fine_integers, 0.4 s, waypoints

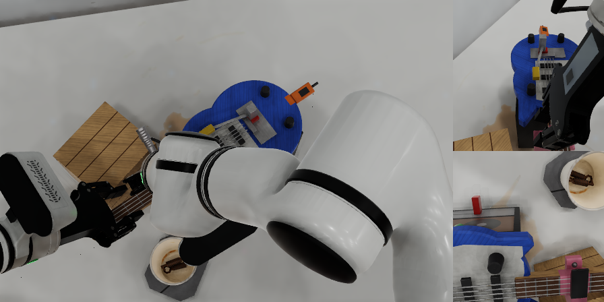R 353 65 183, 31 15 -94, -32 95 4, 27. L 312 112 190, 24 -63 -74, -93 -36 0, 36. Camera 109 15 1037, 28 -6 -96, -22 -97 0
35309,6513,18305,-4417,27706,1377,2661,31236,11156,18999,21474,-14679,8296,3570

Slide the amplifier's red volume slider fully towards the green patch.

30167,1185,20313,4129,29486,4787,2681,25423,11453,19424,21632,-14632,8255,3566
